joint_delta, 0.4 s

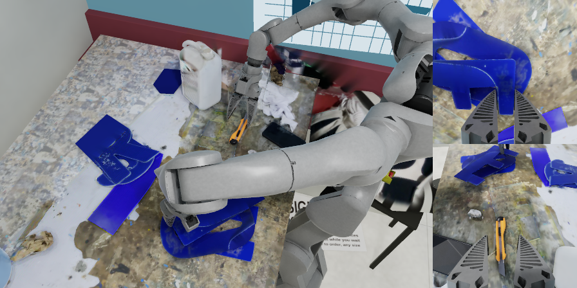R joints -2 -47 -119 -74 35 1 51, 507 -159 64, -6 42 -90, 99 16 1, 81. L joints -28 54 159 -105 67 -25 -14, 434 322 49, 17 -7 -98, 37 93 0, 48. Camera -1 708 1210, 35 -49 -79, -81 -59 1

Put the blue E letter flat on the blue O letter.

R487500500506500509491501 L502520505528602474579489
